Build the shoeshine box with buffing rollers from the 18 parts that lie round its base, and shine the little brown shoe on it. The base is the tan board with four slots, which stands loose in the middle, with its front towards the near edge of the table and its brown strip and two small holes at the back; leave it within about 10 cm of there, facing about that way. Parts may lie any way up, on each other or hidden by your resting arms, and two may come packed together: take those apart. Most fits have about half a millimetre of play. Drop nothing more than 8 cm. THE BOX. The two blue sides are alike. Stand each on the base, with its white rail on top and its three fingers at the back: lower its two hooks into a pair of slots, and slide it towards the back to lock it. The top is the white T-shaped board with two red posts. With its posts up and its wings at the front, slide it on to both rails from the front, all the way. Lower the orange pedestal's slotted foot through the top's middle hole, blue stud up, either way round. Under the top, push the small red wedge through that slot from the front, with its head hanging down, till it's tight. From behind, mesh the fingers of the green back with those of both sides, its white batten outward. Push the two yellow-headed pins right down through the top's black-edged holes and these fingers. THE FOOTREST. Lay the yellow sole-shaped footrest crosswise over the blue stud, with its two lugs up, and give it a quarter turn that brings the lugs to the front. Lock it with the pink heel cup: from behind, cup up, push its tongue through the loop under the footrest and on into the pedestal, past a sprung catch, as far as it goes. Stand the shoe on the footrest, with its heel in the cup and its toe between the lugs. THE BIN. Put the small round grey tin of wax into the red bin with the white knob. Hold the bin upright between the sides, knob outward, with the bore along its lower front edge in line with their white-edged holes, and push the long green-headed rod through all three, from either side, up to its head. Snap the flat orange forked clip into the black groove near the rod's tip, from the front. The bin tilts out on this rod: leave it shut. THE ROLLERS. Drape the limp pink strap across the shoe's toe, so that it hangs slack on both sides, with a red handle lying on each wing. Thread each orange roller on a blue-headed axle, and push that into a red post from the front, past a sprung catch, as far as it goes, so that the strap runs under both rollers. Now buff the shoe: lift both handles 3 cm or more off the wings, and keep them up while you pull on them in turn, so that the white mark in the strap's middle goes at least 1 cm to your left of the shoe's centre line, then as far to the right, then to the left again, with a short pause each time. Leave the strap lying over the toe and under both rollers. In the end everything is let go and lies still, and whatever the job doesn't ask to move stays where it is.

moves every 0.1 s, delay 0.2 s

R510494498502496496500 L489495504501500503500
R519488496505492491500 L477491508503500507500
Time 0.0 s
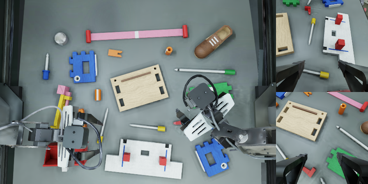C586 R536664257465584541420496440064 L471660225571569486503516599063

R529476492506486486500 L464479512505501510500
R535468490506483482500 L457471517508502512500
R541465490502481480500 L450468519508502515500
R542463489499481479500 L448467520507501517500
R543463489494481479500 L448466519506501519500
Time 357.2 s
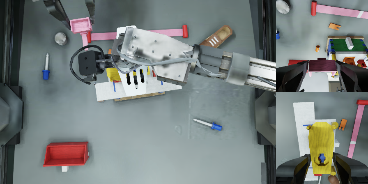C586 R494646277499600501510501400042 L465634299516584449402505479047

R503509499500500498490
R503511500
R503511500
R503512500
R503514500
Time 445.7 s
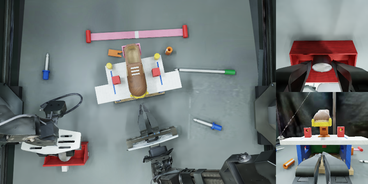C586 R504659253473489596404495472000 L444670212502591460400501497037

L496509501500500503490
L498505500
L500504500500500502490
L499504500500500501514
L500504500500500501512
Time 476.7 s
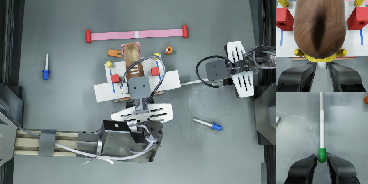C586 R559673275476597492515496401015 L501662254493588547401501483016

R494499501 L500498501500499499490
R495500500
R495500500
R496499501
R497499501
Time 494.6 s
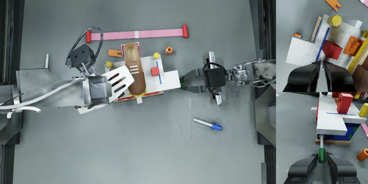C586 R528670270415551489516505401016 L486653259518598509416520449000

R499499495 L489518497499501506500
R500500495 L488518498499500507500
R500500495 L488519497499500507500
R500500495 L488518497499500507500
R500500495 L488518497498500507500
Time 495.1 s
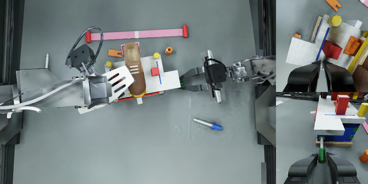C586 R527669270413548486517500401016 L486653259518598509416520449000

R500499496 L488518498499500506500
R501501495 L488518498499500507500
R500500495 L489518497499500507500
R500500495 L488518498499500507500
R500500495 L488518498499500506500
R500499495 L489518497499501506500
R501500495 L489518497499501506500
R500499496 L488519498499500507500
R501500495 L489518497499500506500
R500500495 L488518497499500507500
R500500495 L488518497499501507500
R500500495 L488518498499500507500
R501500495 L489518497499500506500
R500500495 L489518497499501506500
R500500495 L488518498499500507500
R500500495 L488519497499500507500
R500500495 L488518497499501507500
R501500495 L488518497499501507500
R499500495499499500490 L488518497499500507500
R496500494 L489518497499500506500
R493500494 L489518497499501506500
R492500495 L489518498499500507500
R494500495 L488518498499500507500
R494500495 L489518497499501506500
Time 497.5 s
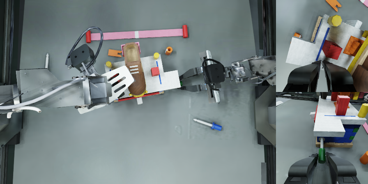C586 R526669269413548485517501401015 L486653259518598509416520449000

R494500495 L489518497499501506500
R493499495 L489518497499500506500
R492499495 L488518498499500507500
R491500494 L488519498499500507500
R500500500500500500490 L489518497499501506500
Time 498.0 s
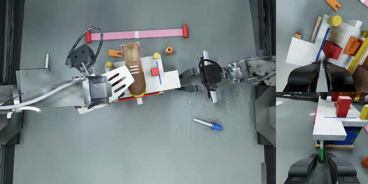C586 R524670269413548485517500401015 L486653259518598509416520449000

R500500500 L489518497499501506500
L489518497499500506500
L489518497498500506500
L489518497499500506500
L489518497499500506500
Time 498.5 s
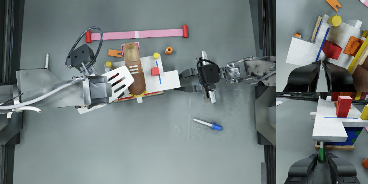C586 R523670269413548485517500401015 L486653259517598509416520449000

R501501500 L489518497499501506500
L489518497499500506500
L489518497498500506500
L489519497498500507500
L489518497499500506500
L489518498499500506500
L489518497499501506500
L489518497499501506500
L489519497499500507500
L489518497499500506500
L489518497499501506500
R498500498 L489518497499501507500
R497499496 L489519498499500506500
R497499495 L489518498499500506500
R496498497 L489518497499501506500
R496496497 L489519498499500506500
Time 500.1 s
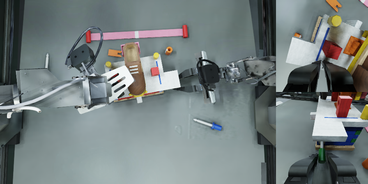C586 R523670269413548485517500401015 L486653259517598509416520449000

R497498497 L489518498499500506500
R497500498500498500490 L489518497499500506500
R497500498 L489519497498500507500
R498501497 L488519498499500507500
R499501495 L489518497499500506500
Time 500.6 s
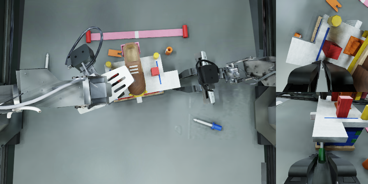C586 R523670269413548485517500401015 L486653259517598509416520449000

R500503494 L489518498499500506500
R501503494 L489518497499500506500
R501501494 L489518497499501506500
R501499493 L489518497499500506500
R501499494 L489518497499500506500
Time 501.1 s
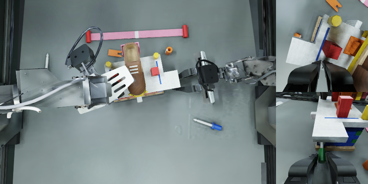C586 R523670269413547485517500401015 L486653259517598509416520449000

R501498493 L488519498499501507500
R501499494 L488518498499501507500
R501498494 L489518498499500506500
R500499496 L489518497498500506500
R498500496 L488519498499500507500
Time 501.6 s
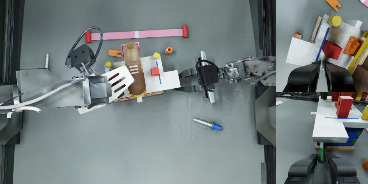C586 R523670269413548485517501401015 L486653259517598509416520449000

R496499496 L488519497499500507500
R494500496 L489518497499501506500
R492500496 L489518497499501506500
R491500495 L489518498499500506500
R490499495 L489519497499500507500
R490500495 L489518498499500506500
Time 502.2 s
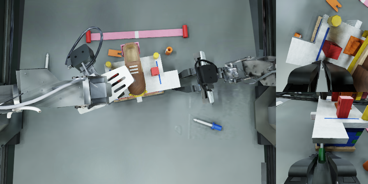C586 R522670269413548485517500401015 L486653259517598509416520449000

R490499495 L489518497499501506500
R491499495 L489518497499501506500
R491500495 L489518498499500506500
R491500495 L489519497499501507500
R491499495 L489519497499501507500
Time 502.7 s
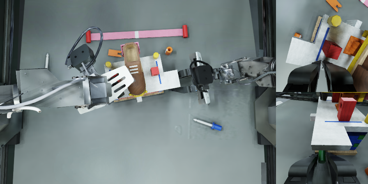C586 R519670268413548485517500401015 L486653259517598509416519449000

R492498495 L489518497499500506500
R493497493500499501490 L489518497499500506500
R494497494 L489518498499501506500
R500500500500500500490 L489519497499501507500
L489518497499501506500
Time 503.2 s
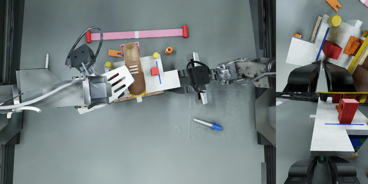C586 R517670268413548485517500401015 L486653259517598509416519449000

L489518497499501506500
L489518497499500506500
R499500497 L490518498499501506500
R498499497 L490518497499502506500
R499499498 L490517498499502506500
R499499497 L490517498499502506500
R499499498500500500514 L497507499500501502500
R498499498500500500513 L503496500500500498500
R498499497500500500510 L503496499
R499499497
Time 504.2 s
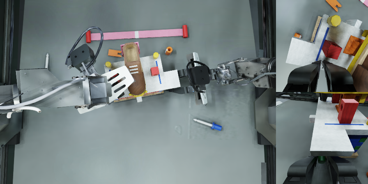C586 R517670268413548486516500401026 L486653259517598509416520449000

R510494498 L496489499
R520489499 L490477500
R533484501 L485465503499499498500
R540481501500500499500 L483459508498497497500
R546477489511500498500 L479467527494486491534
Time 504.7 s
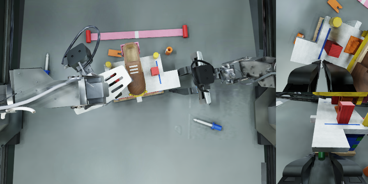C586 R523667269413548486516501401027 L483648258517598508416519449000

R550476477521500498500 L477475544491476486534
R544477465529495498500 L475489557489468483524
R537479461533491499500 L477497561488465483505
R513482459535485496491 L485517554486467487500
R492485459535482491491 L492535547484469491500
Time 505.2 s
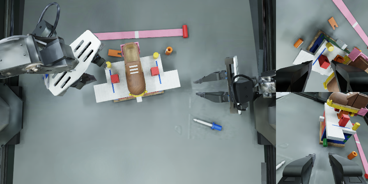C586 R539655263413550499518528406027 L474639274531595505439524425033

R471490456532481483495 L499549537484473496500
R457491457529482477500 L503558530484476499500
R449494460524487475500 L506557522487482500500
R443494466525490476500 L507556516490486500500
R439492470520495480500 L507545508494492500500
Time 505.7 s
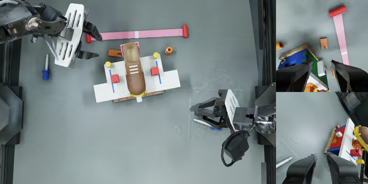C586 R531650244425566504552562440019 L472655293539592500477509403033

R439493472515499484500 L507536500497497501500
R436492475510502490500 L504520498
R434492478508503494500 L502511497
R433490480505504497500 L501502498
R433490481504503499500 L501499499500501499500
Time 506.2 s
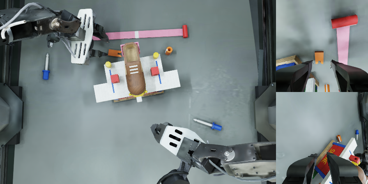C586 R504649233444581520570559460019 L475670297538592498488503401033

R436488481502503501500 L501498500
R439489481501503502500
R452488482500502503500
R463488485500501503500
R479488488
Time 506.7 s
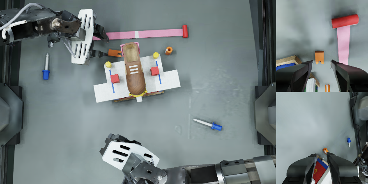C586 R474647227448581528569559458019 L475670296539592497487503401033

R490490490
R496490494
R496492497500500502500
R497491498
R498491498
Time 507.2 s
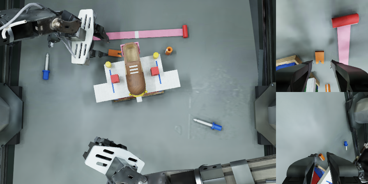C586 R469647226448580528569559458019 L475670296539592497487502401033

R498489496
R498489496
R498490496
R498490496
R499490498
R499491497
R498491497
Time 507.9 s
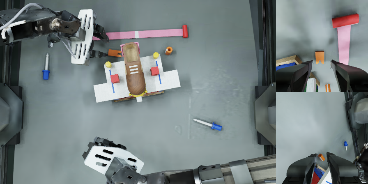C586 R469647226448580529568559458019 L475670296539592497487503401033

R499491497
R499491497
R499492497
R498490497
R499492497
R499491497
R499491498
R499491498
R499492498
R499492497
R499491498
R499493497
R499492497
R499491496
R499492497
R499492497
R499492497 L503509497500500501500
R499492496 L506519494499500502500
R498491497 L507523494
R499493497 L507523494
R499493497 L507519497
R500494497 L507516498
R499493497 L505511498
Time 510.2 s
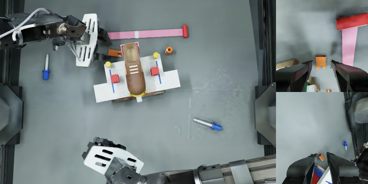C586 R469647226448580529568560458019 L477676295538592497487502401033

R499493496 L504506499
R500494497 L502503500500500500467
R499494497 L501501501500500500467
R499493497 L500502501500500500480
R500494497 L501502500500500500480
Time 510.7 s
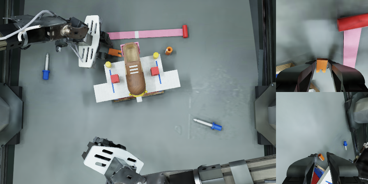C586 R469647226448580529568560458019 L478678295538592497488502401021

R500494497 L491502498499500501480
R499493497 L482500497
R499493496 L470501497
R500494497 L463501497
R500494497 L461502498
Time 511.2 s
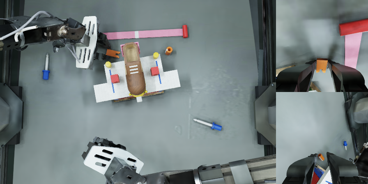C586 R469647226448580529568560458019 L473678294538592497486502401020

R500495497 L461502497
R500494497 L468503498
R500494497 L474505499
R500494496 L485504499
R500494496 L492504499
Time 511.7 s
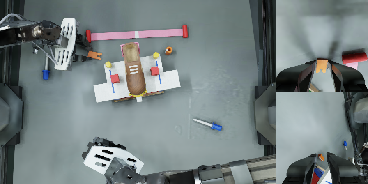C586 R469647226448580529568560458019 L459678293538592497486502401020

R500494496 L497504500499499502514
R499494497 L499502501499500501511
R499494497 L499503501499500501509
R500494497 L500502502
R499493496 L501502501500499503500
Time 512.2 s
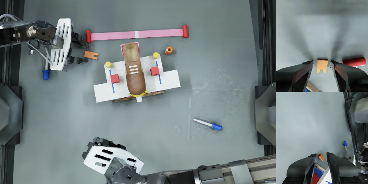C586 R469647226448580529568560458019 L457678293538592497487502401030

R499494497 L502501500501500506500
R500494496 L504501499501500510500
R500494497 L505502497501502513500
R500494497 L507503499503502520500
R499493497 L507504498504502526500
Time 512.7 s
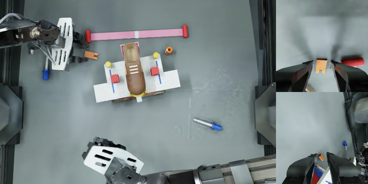C586 R469647226448580529568560458019 L457677293531595498489502401031

R499493497 L509502499505503531500
R500495497 L508501499506503534500
R500495497 L507500501505503529500
R499493497 L505500501504502523500
R499494498 L503500502503501513500
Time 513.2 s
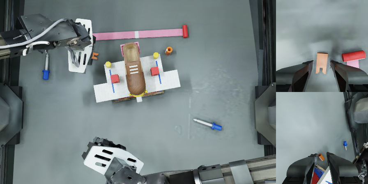C586 R469647226448580529568560458019 L460678293491600503487502401031

R499494498 L501501502502500506500
R500494497 L503499502501500501500
R500494497 L503499502500499499500
R499494498 L503500502
R500494497 L503500502
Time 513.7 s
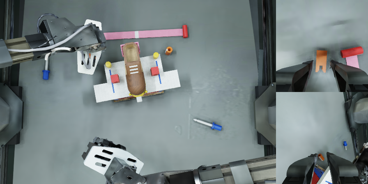C586 R469647226448580529568560458019 L461677293477597506486503401031

R500494497 L502499503
R499493498 L502499502
R500494497 L501500502
R500494497
R500494498 L500500502
R499494498 L501500502
R500494497 L500500503
R499494498 L501500502
R500494497 L501500502
R500494497 L500500502
R500495497 L500500502
R499494498 L501500502
R499493497 L500500502
R500494498
R500494497
R500494497 L501500502
R500495498 L501500502
R500494498 L500500502
R500495498
R499494498
R499494499
R500496498
R500495498
R500495498
R500495498
R499495498
R500496499
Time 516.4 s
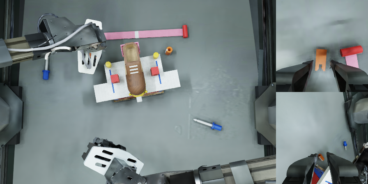C586 R469647226447580529568560458019 L462677293478597506486503401031

R500498499
R500499499
R500499499
R500499499
R499498499 L501505501
L501509502499500501500
L501507503
L501504501
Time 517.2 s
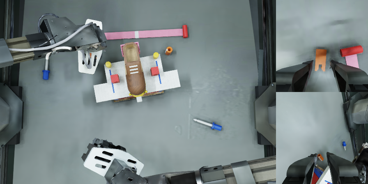C586 R469646226447580528568560458019 L462678293477597506486503401031

L501501500
L500499498
L501499499500501499469
L501499499500501499469
L501499499500501499480
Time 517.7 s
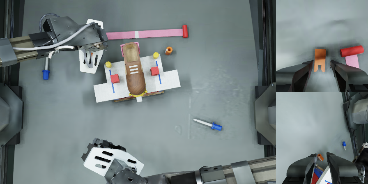C586 R469645226447580528568560458019 L462679294477597506487503401026

L500499499500501499480
L500499499500500499480
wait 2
L496488495500501500490
L492478493
L489471491
L490470491
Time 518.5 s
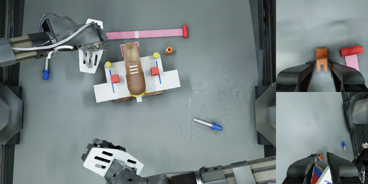C586 R468645226446580528567560458019 L462677293477597506487503401021

L493481492
L497490494
L499497496
L501498498
L501497499
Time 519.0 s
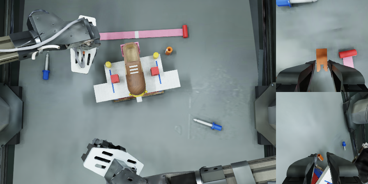C586 R468645226447580528568560458019 L459669292477597506487503401021

L501498498
L502498499
L502498499
L502498498
L502498499
L502498498
L502498499
L502498499
L502498499
L502498499
L502498500
L502498500
L502498500
L502498500
L501498500
L502498500
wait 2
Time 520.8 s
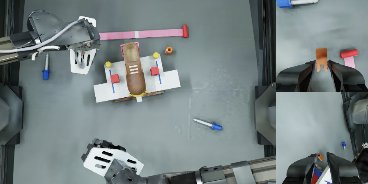C586 R468645226447580528568560458019 L459669291476597506486502401020

hold
L501498501
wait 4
R500506502 L492499492495494496490
R500513504501500499500 L481500484490488494490
R501514503 L468501473483478492490
R502512504 L461503467478471491490
R502507501 L465504464476467490490
R501502499500500499500 L473505463475465489490
R501502498 L482504464476464490490
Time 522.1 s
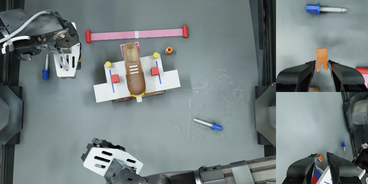C586 R468646226446579528567561458019 L450668282490598482511483402020

R500502498 L487504465476463491490
L492504466475462492490
R500502499 L495504467475462492490
R495511504 L500504466475462494490
R490521508 L503504464474462495490
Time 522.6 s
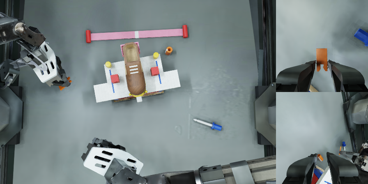C586 R468646226446579529568561458019 L443668267524585453550448431020

R485528510 L513504456472466497490
R482528513 L521504450472469498490
R484526511 L532504451477480499490
R486521508 L538505455482490500490
R491513505 L532505466487496500490
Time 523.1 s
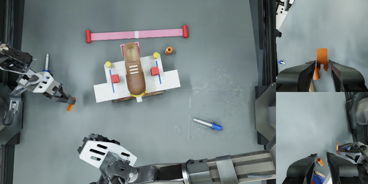C586 R463655229446580528568560458019 L451668249558561446566426486020

R496508503 L526505475491498501490
R499502499 L514505488494498502490
R500498496 L505506495496498503490
R500499497 L498506498497498503490
R501500497 L496505498497498503490
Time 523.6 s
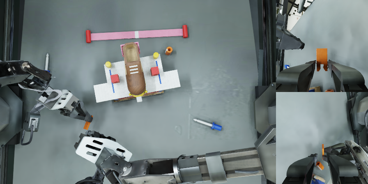C586 R461657230446580528568561458019 L461668239560555441564423494020

R500500496 L496505498497499503490
R500500497 L495506498497499503490
R500500497 L496505498498498503490
R500501497 L496505498497498503490
R500501497 L497505498497498503490
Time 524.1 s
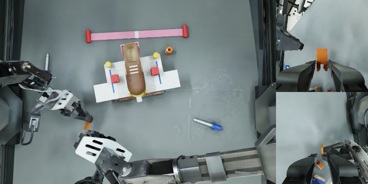C586 R461656230447580529567560458019 L461668239560555441564423493020

R500500497 L496505497497498503490
R501501496 L496505498497498503490
R501501497 L496505498497498503490
R500502497 L496505497497499503490
R501501497 L496505497497499503490
R500500497 L495506497497499503490
R500500497 L496505497497498503490
R500501497 L496505497497498503490
R500500497 L496505497497499503490
R500501496 L496506498497499503490
R500501497 L495505497497499503490
R500501496 L496505497497498503490
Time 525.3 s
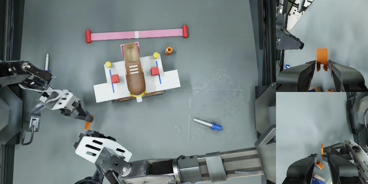C586 R461656230447580529567561458019 L461668239560555442564423493020

R501501497 L496505498497498503490
R500501497 L495506497497499503490
R500499498 L496505498497498503490
R500501498 L496505497497499503490
R500501498 L496505497497499503490
L496505497497498503490
R500501498 L496505497497498503490
R500502498 L496505498497498503490
R500501497 L496505498497498503490
R500501498 L496505498497498503490
L496505497497498503490
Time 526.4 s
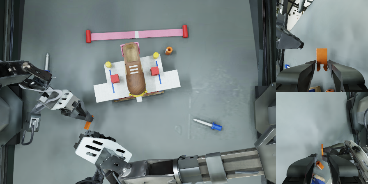C586 R461656230447580529568561458019 L461668239560555442564423494020

L495505497497499503490
L496505497497499503490
L495506497497499503490
L496505497497499503490
L496505497497499503490
R497513505501500498500 L496505497497498503490
R494523511502501495500 L496505497497498503490
R491523513502501496500 L496505498497498503490
R490519513501502498500 L496505497497499503490
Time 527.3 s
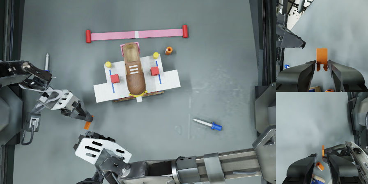C586 R460659229447580529569560459019 L461668239560555442564423493020

R490515513 L495505497497499503490
R490513512 L495505497497499503490
R494510512 L496505497497498503490
R498506511 L496505497497498503490
R500500508 L496505497496499503490
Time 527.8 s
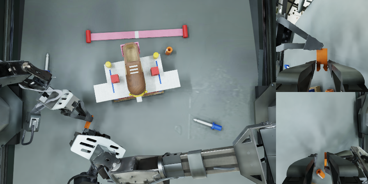C586 R456666231449581530570559460019 L461668239560555442564424493020

R501496505500501500500 L496504497497499502490
R501496505 L496505496497499503490
R501497506 L496505497497498503490
R501497505 L496504497497498503490
R501497505 L496505497497498503490
R501497505 L496505497497499503490
R501496505 L495506496496499503490
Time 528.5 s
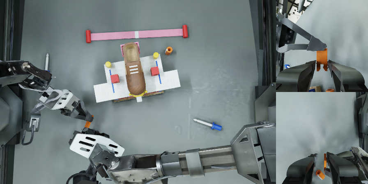C586 R456666231449581530570559460019 L462668239560555442564423493020

R501497502 L495506496496499503490
R500497500 L495506497497498503490
R501497499 L495506497497499503490
R500497499 L495506497497499504490
R501497499 L495506497497499504490
